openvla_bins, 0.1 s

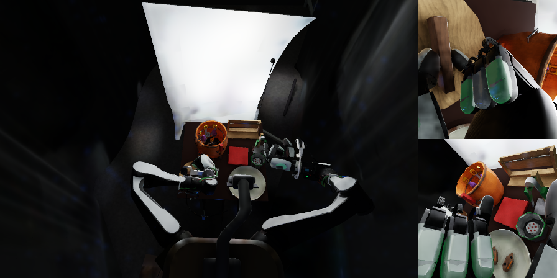R 309 20 1153, 0 -34 94, 98 -19 -7, 71, tips 43 120 71, 46 24 77, 22 76 6, 35 73 -11, 48 73 -25. L -71 180 1271, -27 57 77, 18 -76 62, 13, tips 32 -90 71, 31 -49 73, 20 -73 13, 36 -71 1, 49 -73 -16. Camera 1256, -2 -51 -86

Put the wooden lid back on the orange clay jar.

128 128 128 128 128 128 204 128 128 128 128 128 128 128 128 128 128 128 128 128 128 128 129 117 115 128 134 138 0 128 128 128 128 128 128 128 128 128 128 128 128 128 128 128
